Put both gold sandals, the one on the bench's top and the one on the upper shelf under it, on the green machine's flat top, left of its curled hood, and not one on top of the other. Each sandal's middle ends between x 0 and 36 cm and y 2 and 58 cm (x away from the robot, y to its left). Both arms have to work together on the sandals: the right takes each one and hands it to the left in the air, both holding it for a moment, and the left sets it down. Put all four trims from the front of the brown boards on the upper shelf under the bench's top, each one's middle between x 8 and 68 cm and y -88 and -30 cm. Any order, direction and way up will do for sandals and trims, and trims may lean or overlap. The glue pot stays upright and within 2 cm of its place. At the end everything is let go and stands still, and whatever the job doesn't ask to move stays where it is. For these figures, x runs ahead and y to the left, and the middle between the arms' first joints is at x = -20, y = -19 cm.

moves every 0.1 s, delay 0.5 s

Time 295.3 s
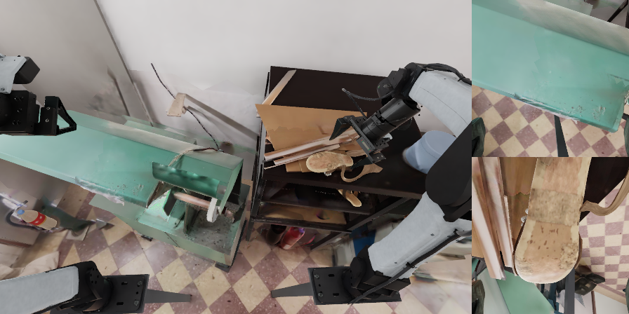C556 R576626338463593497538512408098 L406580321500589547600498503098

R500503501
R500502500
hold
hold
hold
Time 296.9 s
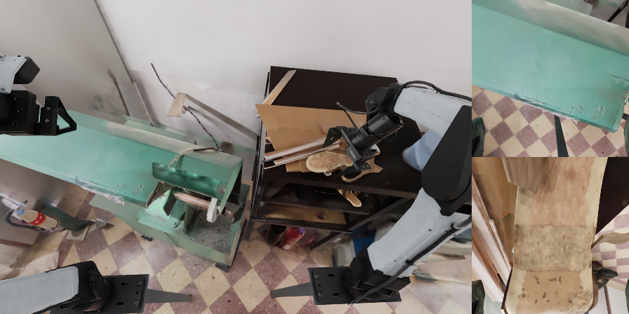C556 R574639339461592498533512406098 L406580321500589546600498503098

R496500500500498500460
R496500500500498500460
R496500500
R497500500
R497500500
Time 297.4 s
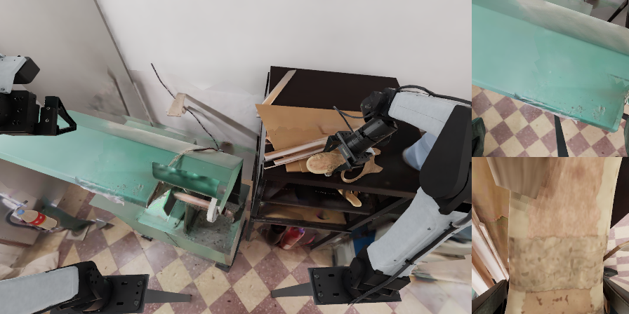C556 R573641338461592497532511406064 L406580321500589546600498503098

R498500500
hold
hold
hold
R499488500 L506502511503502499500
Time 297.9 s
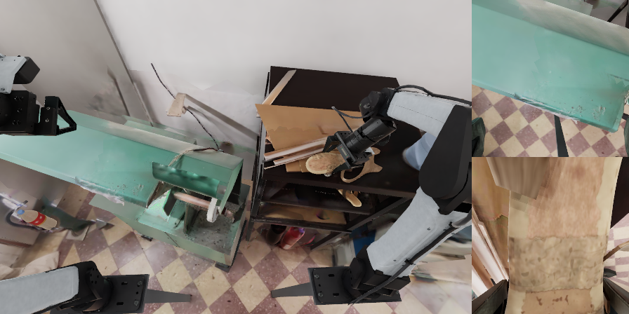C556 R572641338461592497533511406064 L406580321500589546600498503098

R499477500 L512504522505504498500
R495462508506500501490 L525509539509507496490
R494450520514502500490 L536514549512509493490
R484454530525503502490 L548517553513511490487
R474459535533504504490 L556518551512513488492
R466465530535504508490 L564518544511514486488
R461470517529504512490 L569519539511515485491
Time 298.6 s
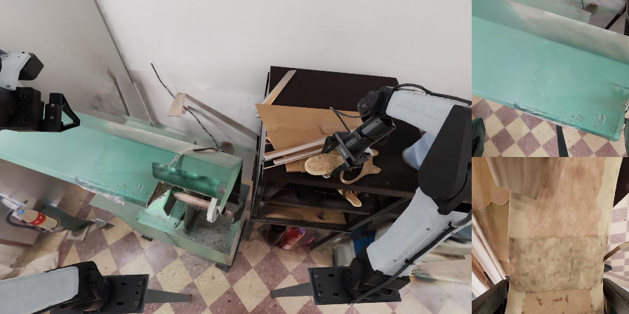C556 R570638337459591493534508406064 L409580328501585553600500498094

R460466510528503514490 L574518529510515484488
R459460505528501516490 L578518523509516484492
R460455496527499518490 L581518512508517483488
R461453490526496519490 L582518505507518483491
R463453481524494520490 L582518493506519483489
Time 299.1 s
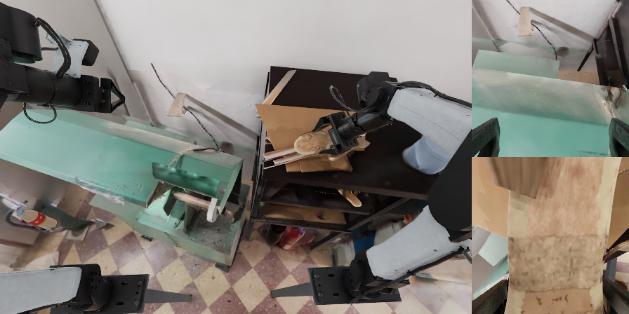C556 R558627351454583531533549419064 L430585352521568570597493478073

R464452475522492520490 L582517486505520483493
R472459475517493516490 L580517475503521483495
R480466479513495513490 L578517468503522483500
R492477488507498508490 L574516458502523484500
R500485494503501505490 L570516451501523484500
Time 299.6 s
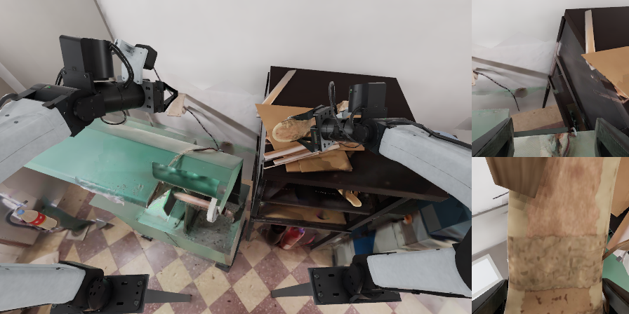C556 R539613352436551557523584451064 L462590360550546574586483453054

R504487499503502503490 L561514446500523485500
R504486500504502502490 L554514445499522487500
R505486500504502501490 L540512454498518490500
R505486500504503501490 L530510463497514493500
R505488501504503501490 L516508477497509496500
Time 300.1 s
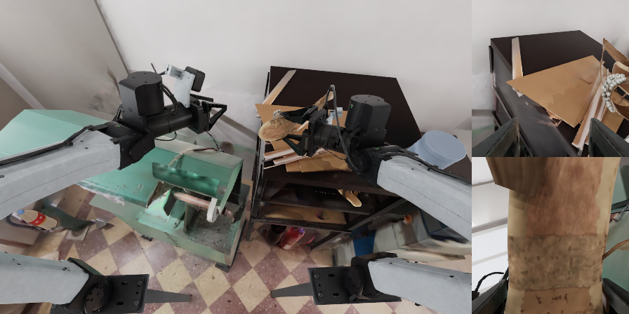C556 R530605345424531557513593466064 L494593348577521560563475427050

R504493502502502500490 L509506487497506498500
R504499502 L504504493497503499500
R503501502 L504503494498503499500
R502500502 L503502494498503499500
R502500502 L503502494498503499500
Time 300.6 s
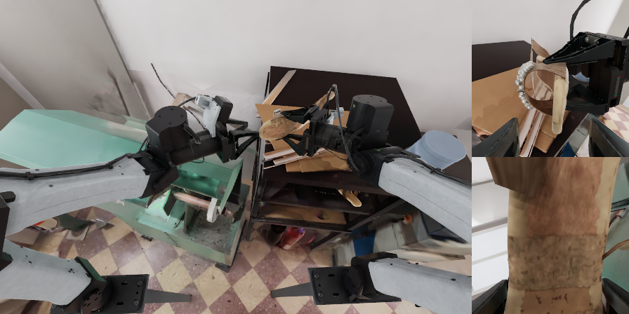C556 R530601345424528558511594469064 L510596332590508542543470415050

R502500502 L503503495
R501499502 L502502497
L501501499
hold
hold
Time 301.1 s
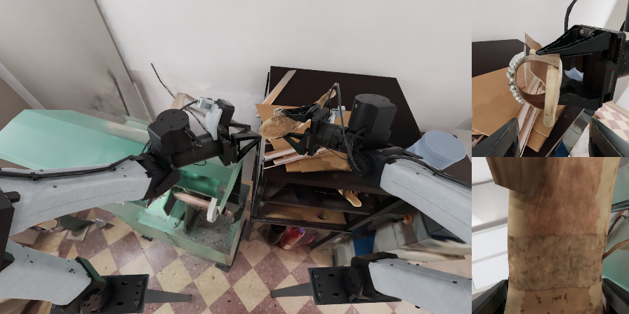C556 R530601345424528558511594469064 L510596331591508541541468415050

hold
hold
hold
hold
hold
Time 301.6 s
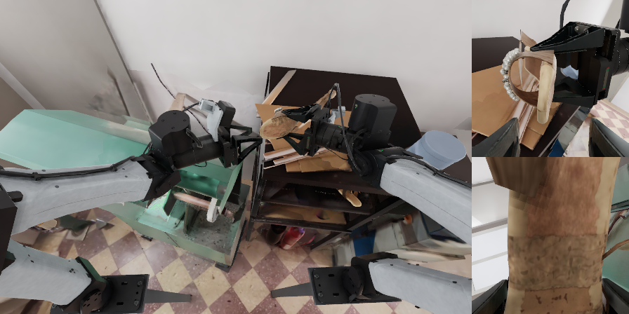C556 R530602345424528558511594469064 L511597331592508539539467414050

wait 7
L508502506502500500500
L517505512503500501500
L525504515503500501492
L529494517505499500492
L527487516506499499489
L525487516505498499493
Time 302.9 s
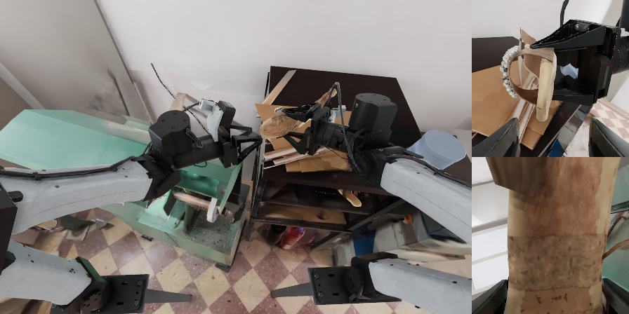C556 R530601345424528559511595469064 L511597331592508539539467414050

L516489512504497499500
L509490508503497499500
L504490506503498499500
L503489507503498499500
L503489506503498499500
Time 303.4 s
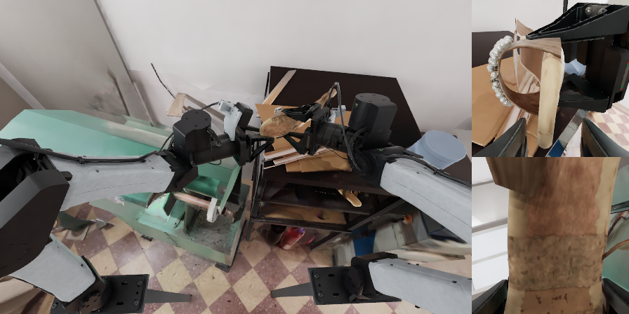C556 R530601345424528558511594469064 L522601335593510537538468413036

L502489506503498499500
L501492504503498499464
L501496502502499500464
L501498501501500500487
L501497500499500499490
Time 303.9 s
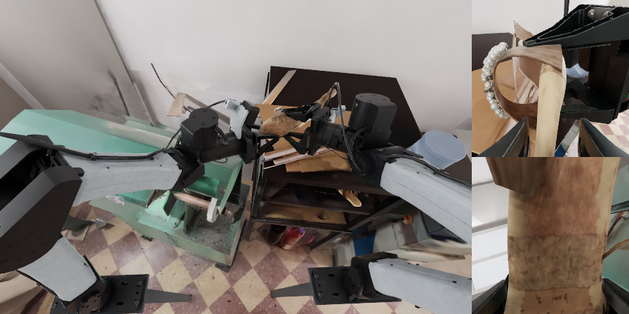C556 R530601345424528558511594469064 L523601337592509538539468413036

L501497500499500499491
L501498500499500499491
L501498500
L501498500
L501498500
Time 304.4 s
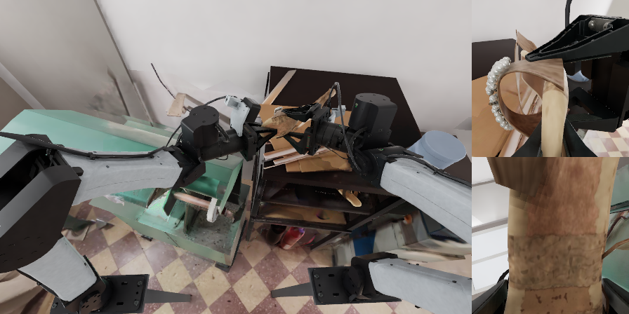C556 R530601345424528559511594469064 L524600337592509539540471413009

L501498500
L500498500
L500498500
hold
L500498500
L500498500
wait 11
R500500499500500500532
R500500499500500500532
R500500499500500500525
L499504499503500502492
L498505499504500503492
L498505499504501503492
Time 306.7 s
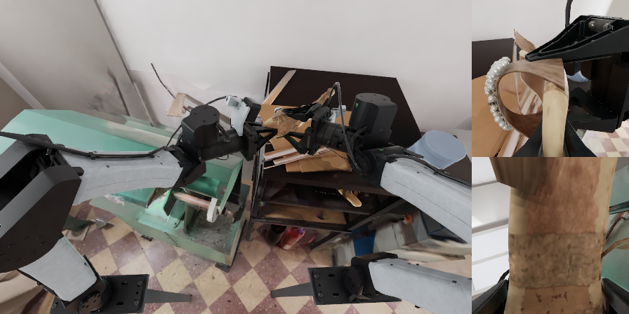C556 R530601345424528559511594469069 L524600337592509539540469413009

R509497492 L498505498504501503492
R518494484 L499505498503501502492
R530488478503499498493 L498505499
R535486475505497495493 L498505499
R528488487509494489476 L489500506503497502492
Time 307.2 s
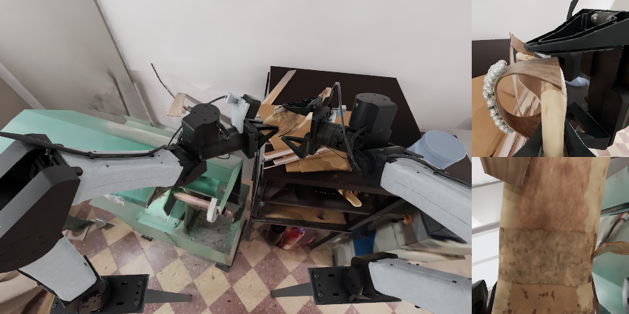C556 R530601345424528559511594469094 L524598338592508539539467414009

R517484501515492484480 L481495514506495503492
R511479513520490481472 L466482526512490504492
R511483518519491479481 L450469539518486505492
R512489519518491478491 L436458545523482506492
R513490520518492477500 L431455546526480508492
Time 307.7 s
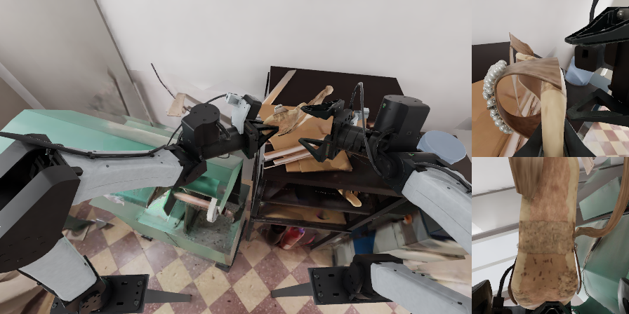C556 R543598339429533562515594468077 L524598338592508539540471413009

R515492520517492476500 L427459542526479511492
R517493521516492475500 L424464540526479513492
R518495522516491475500 L420467535525478516492
R519497522516491475500 L417471531523477518492
R519499521515490475500 L415476525521477520492
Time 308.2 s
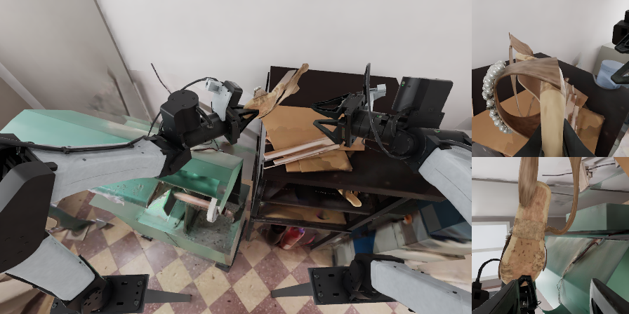C556 R549591346431538562543590493050 L504589353582504557557495418008

R519501521514489475500 L413480521519476521492
R520502521513488475500 L411487515516476523492
R520505520512487475500 L410491511514475525492
R521507520511486475500 L409496505512475527492
R521508520511485475500 L409500501510475528492
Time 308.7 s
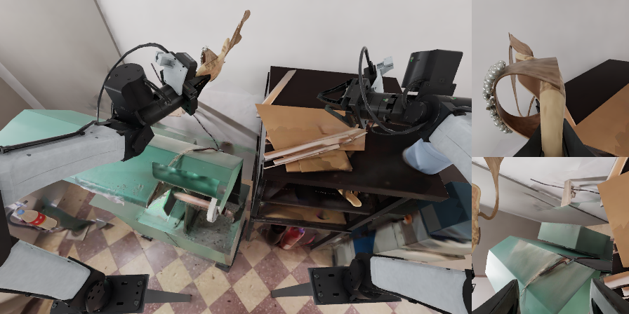C556 R555589353437546562565575510050 L475579367564498577574528439008

R522510519510484476500 L410506495506475528492
R522512518509483476500 L411510491503476528492
R522515517508482477500 L413515485500476528492
R522517517508481477500 L414518480498477528492
R523519516507480478500 L418523474495478528492
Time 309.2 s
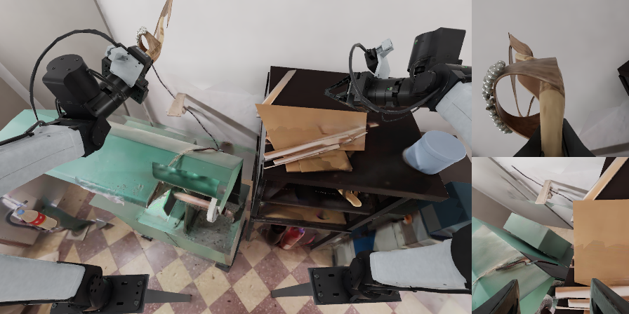C556 R562590360443557559581550530050 L439577373536499593575560472008

R523521515506479479500 L420526471492478527492
R523523514505478481500 L425531465489480526492
R523526513504477482500 L428533461487480525492
R522528511504476483500 L433537456485482523492
R522530510504475484500 L437539453484483521492
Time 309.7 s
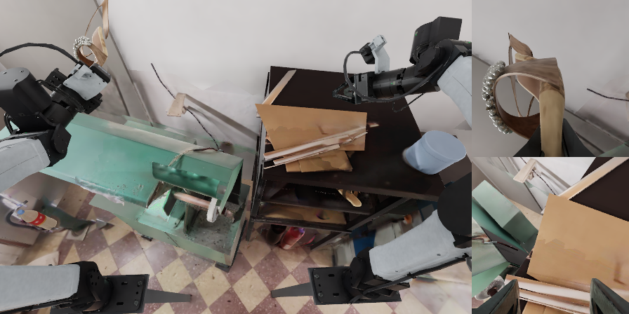C556 R570595366449568552583523551050 L403585368504507600554584492008

R522531507503474485500 L444542452483484519492
R522533506502473487500 L451544452482486517492
R521536505501473489500 L464546462486490513492
R521538504501472490500 L474546472490493510492
R520540500501472492500 L487544485493496504492
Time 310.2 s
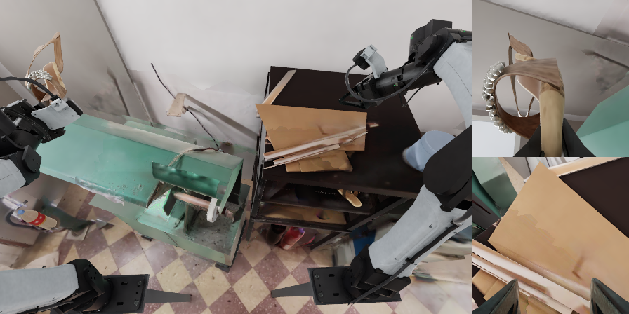C556 R579604371453578540568503573050 L373601353474522594530594486008

R519540499501471493500 L494545490494497500492
R518542496500471495500 L496534494497498498493
R518543495500471497500 L496529495498498498493
R515547494498474499500 L496520495498498497493
R513549495497477500500 L497514494498498497493
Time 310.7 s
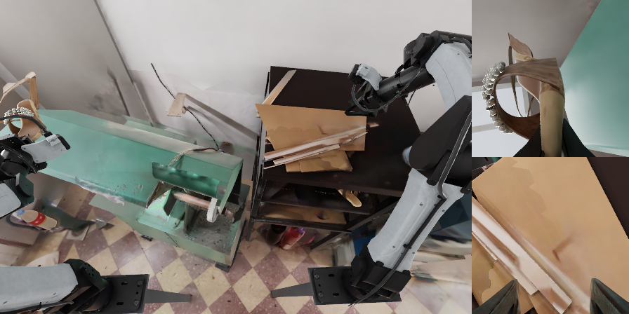C556 R587616372454585525540495591050 L359618339457530585515595474008

R508546496496482501500 L496508495499498497522
R504541496495487502500 L496507495499498497522
R502527496496493502500 L501505486499498497516
R501516497497497502500 L506504478499498497500
R500508497498499502500 L513499472500499497500
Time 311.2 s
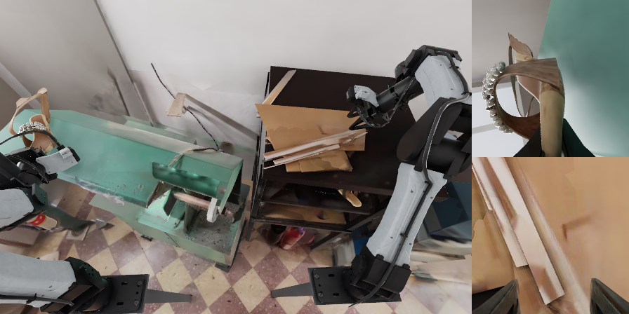C556 R594634370453588505505497600050 L359626339457532585513595471010

R499507497498501503500 L516491471501500497500
R499508497497501503500 L519483479501502488510
R499508497497501503500 L521475487502504479510
R499507497497501503500 L523457496505505470518
R498506498497501503500 L523438505509505464513
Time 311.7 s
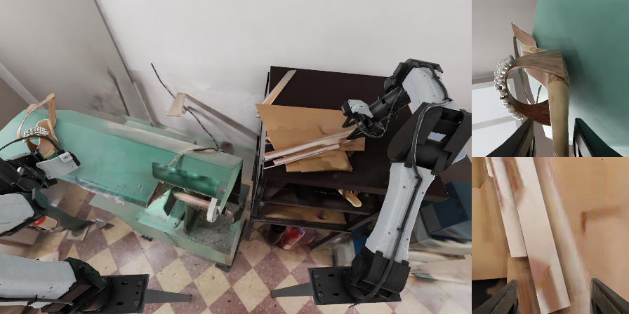C556 R595641370453588500495498600050 L361628333455534583515594470029

R498503499 L524430508511505462518
R498500501 L526433508511505460512
R499498502 L523446507509505466512
R499498501 L519454507509504472506
L513470506507503482500
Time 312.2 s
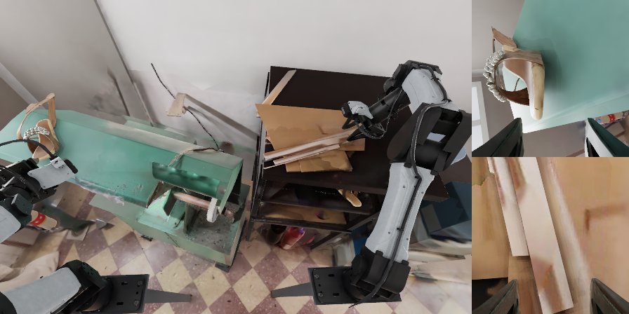C556 R595643369452587497496501600050 L371619325473553580546580462054

L508483505505502488500
L504490503503501492500
L502492502502500494500
L501491502502500496500
L500491502502500496500
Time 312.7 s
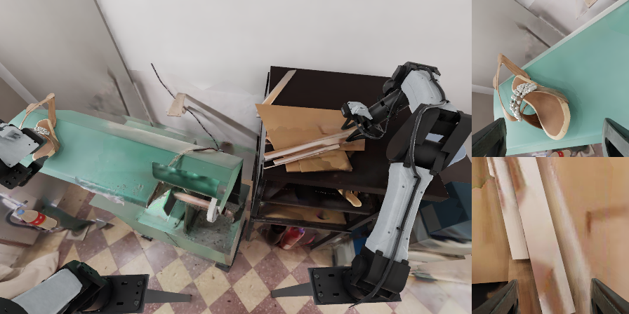C556 R595643369451587498496500600050 L378603326494553584569563465068

L500493501502500497500
L500496501
hold
hold
hold
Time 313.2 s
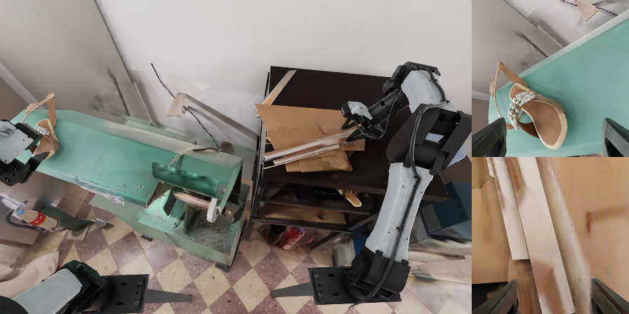C556 R595643369451587498496500600050 L378602327497552585572561465068

hold
hold
R499509498499499500500
R498518496499498500500
R498520497
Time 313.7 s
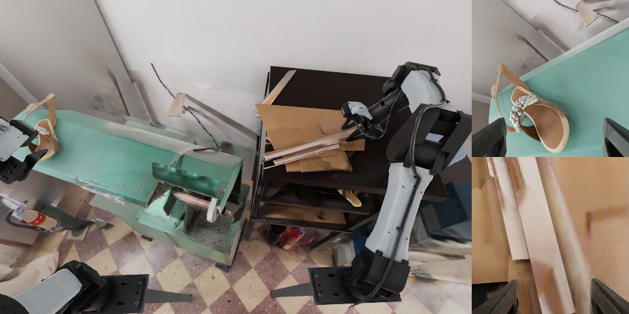C556 R595643369451587498496500600050 L378601327498551586573559466068

R498515497500497500500
R499510500
R500510501502497499500
R500508500
R499506499
R500506498
R501506498499498498500
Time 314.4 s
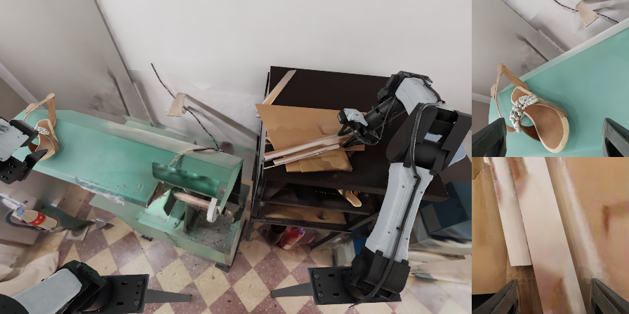C556 R594650368450586495496503600050 L378601327498551586573559466068

R501506498499498498500
R501506499500498497500
R502506500500498497500
R501506498499498498500
R501500498499498498500
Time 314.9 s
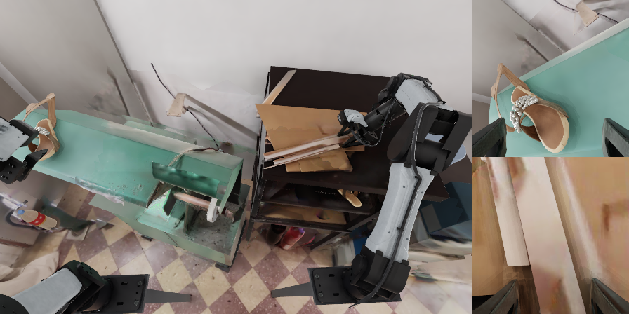C556 R594650368448586496496502600050 L378601327498551586573559466068

R502494499500498497500
R502494500500498497500
R502495502501498497500
R502495504502498497460
R502497503502498498460
R502497504502498498471
R502497504502498498475
R501497504502499499475
R499500501501499500475
R498501500
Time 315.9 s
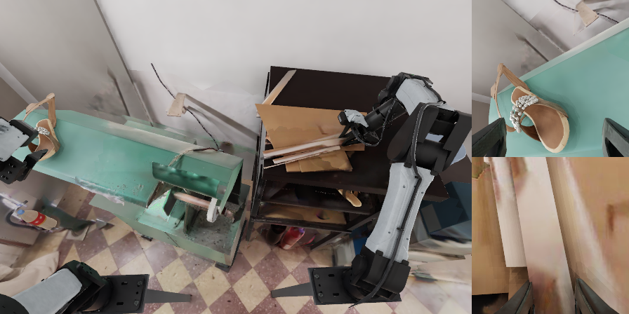C556 R594650367449586494496504600026 L378601327498551586573559466068

R498501500
R498501500
R498501500
hold
hold
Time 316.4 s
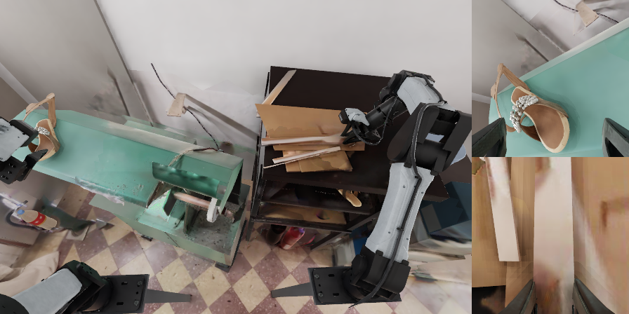C556 R595649368451587496495502600026 L378601327498551586573559466068

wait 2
R499489501501501501490
R500476503504503502490
R499463498504504503490
R500451493505506504490
R499453470501507502490
R498461448496507501490
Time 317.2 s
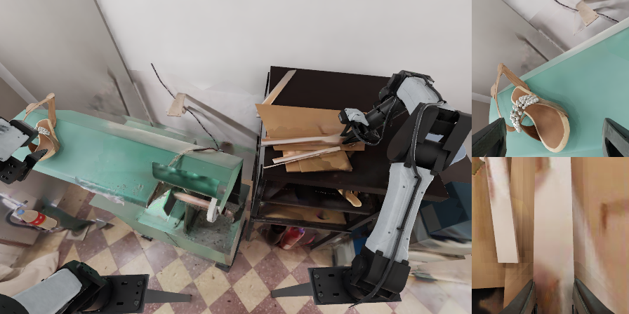C556 R595649368450587496495501600026 L378601327498551586573559466068

R500475432491507499490
R502486426489507497490
R505495423489507495490
R507499422488507494490
R513508425489509492490
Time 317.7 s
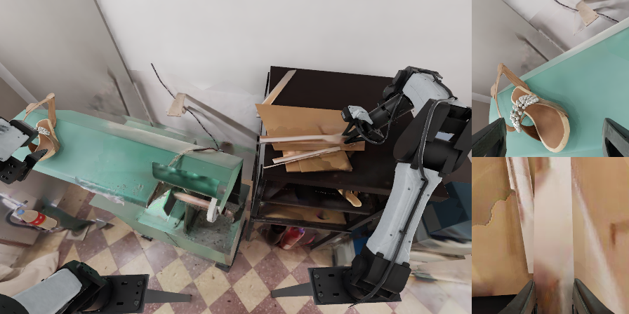C556 R592640359447584494497505600026 L378601327498551586573559466068

R517516427489510491490
R523527431488513490490
R528534435488515489490
R532543442489520488490
R533548447490522488490
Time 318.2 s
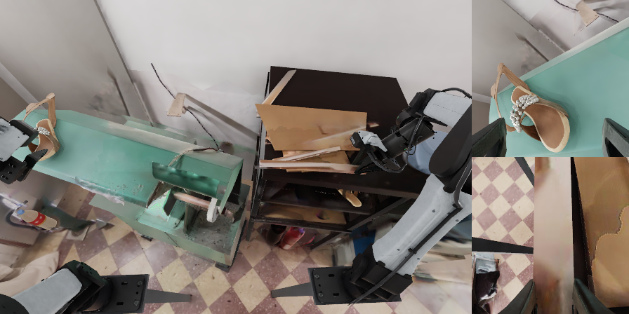C556 R591641327447583484504522598026 L378601327498551586573559466068

R529554457492527490490
R524560464493530493490
R511566475497532500490
R501568485501533503490
R491564500507532505490
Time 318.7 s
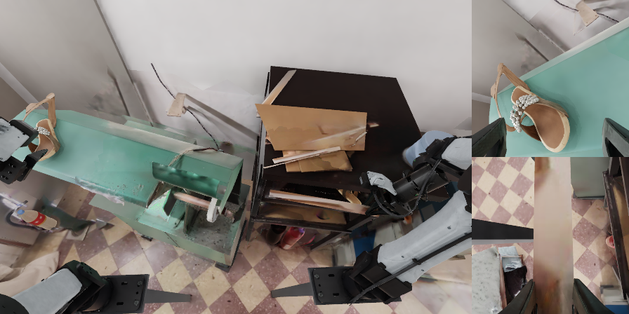C556 R603661301455589488533529590026 L378601327498551586573559466068

R484559510510532506490
R480551520512530507490
R478545524512529507490
R477538529511527507490
R476533531510525507490
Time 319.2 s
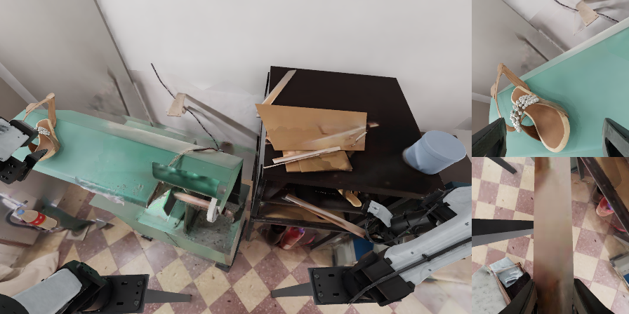C556 R610689295462592507564521574026 L378601327498551586573559466068

R475530535509523507490
R476529535508523507490
R476527532505521508490
R479526529502520509490
R487524525500517507490
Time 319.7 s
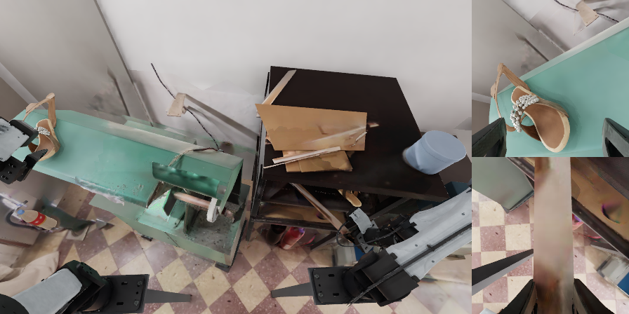C556 R606712308475589539585501553026 L378601327498551586573559466068

R496523522498514505490
R502521515497511504490
R504519510498508502490
R504512505498506501490
R503506503499505501490
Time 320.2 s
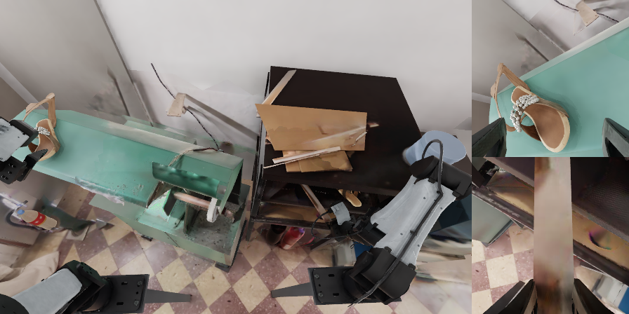C556 R597723320480584550591498541026 L378601327498551586573559466068

R504502504500504501490
R505502503500504500490
R504502503500503500490
R504502503
R503501502
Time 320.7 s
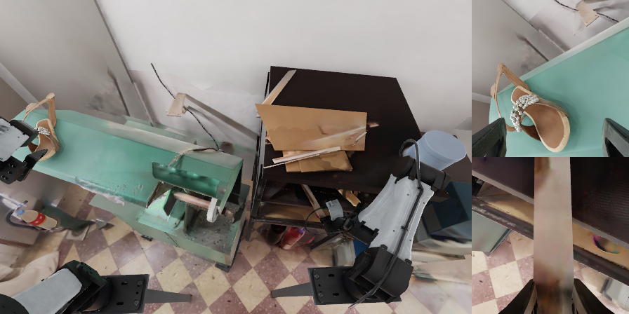C556 R596729323481585550594501535026 L378601327498551586573559466068

R502501501
hold
hold
hold
hold
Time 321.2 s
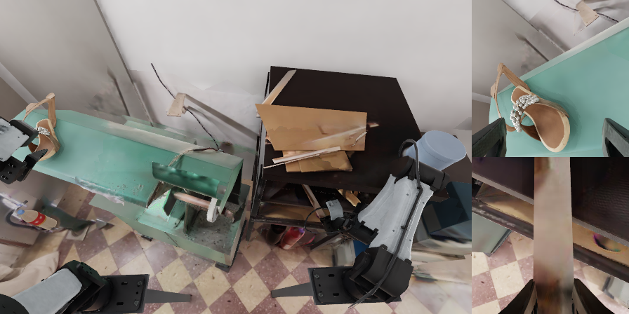C556 R597729323482585550595501532026 L378601327498551586573559466068

R501500501500500500522
R501500500500500500522
R500499500500500500518
hold
hold
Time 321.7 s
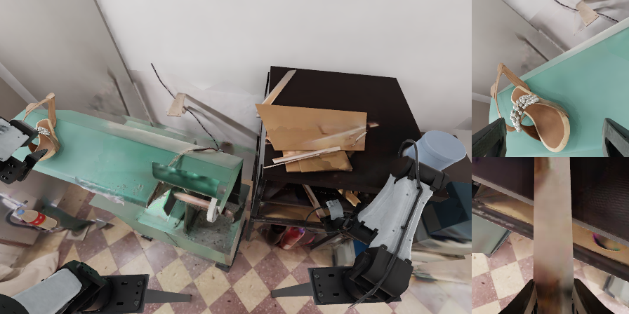C556 R597729323482585550595501532027 L378601327498551586573559466068

hold
R502490499501500500500
R502481497503500501500
R511472495508504502506
R523466497514508502506
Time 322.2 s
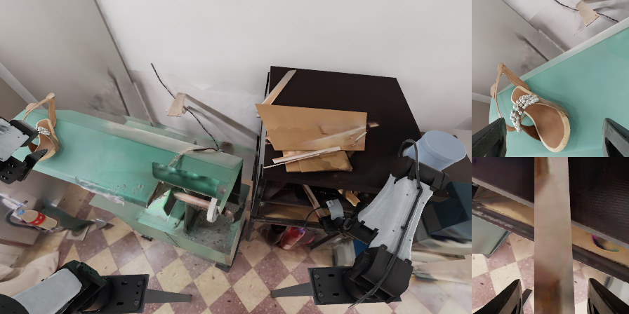C556 R597729324482585550595501532046 L378601327498551586573559466068

R538471499519514503513
R544478498522516503510
R547487501524516503513
R542497502523515505509
R536501510521512507505
R533501519520510507500
R524501520516506507500
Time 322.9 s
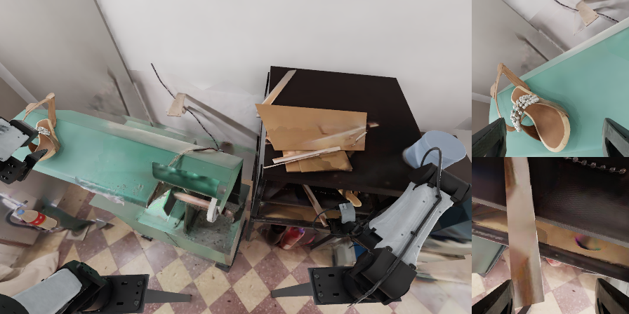C556 R610720321492574566599497515061 L378601327498551586573559466068

R516501517513505508500
R506501508507503507500
R500501502503502506500
R497501499501500505500
R497501499501500503500
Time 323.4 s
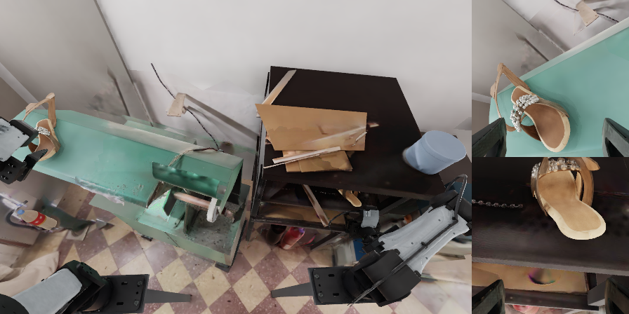C556 R629720326506552585600495496070 L378601327498551586573559466068

R498501499
R498502498
R498502498
R499501499
hold
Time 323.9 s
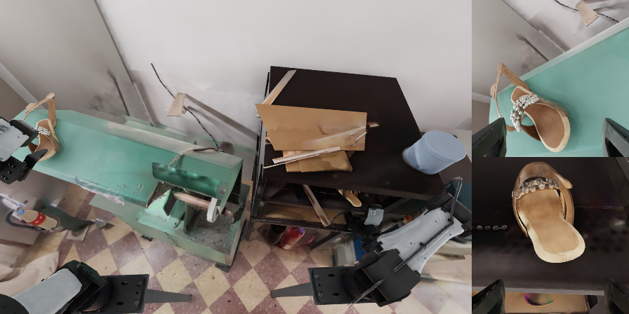C556 R631720329506547588600500493070 L378601327498551586573559466068

hold
hold
R503501509503498500500
R505502518507496500500
R505502525507495500500
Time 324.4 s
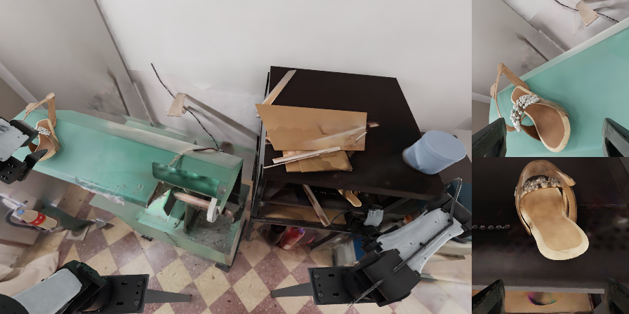C556 R630720329505547588600502493070 L378601327498551586573559466068

R500502527506496501500
R496500528504496501495
R495501525502498502494
R497501516
R499501508
R500502503
R500502502
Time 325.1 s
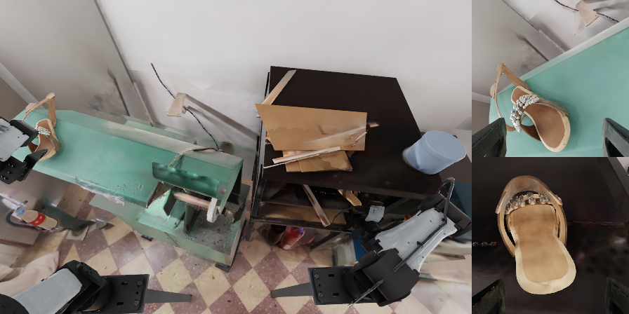C556 R634721337502539592600500497068 L378601327498551586573559466068

R500502502
R500502502
R499502502499501499460
R499501501499500499460
R500500501499500499478
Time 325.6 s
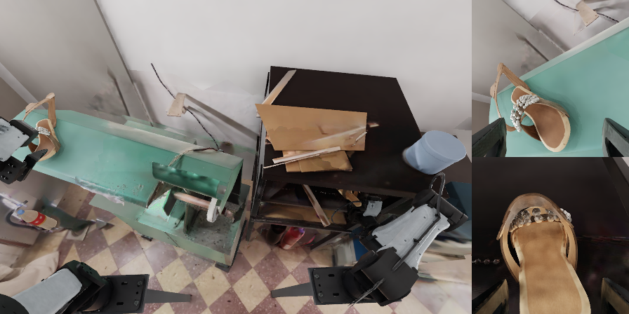C556 R633721340500538593600503498065 L378601327498551586573559466068

R500500500500500500482
R500500500500500500482
R500500500500500500482
hold
hold
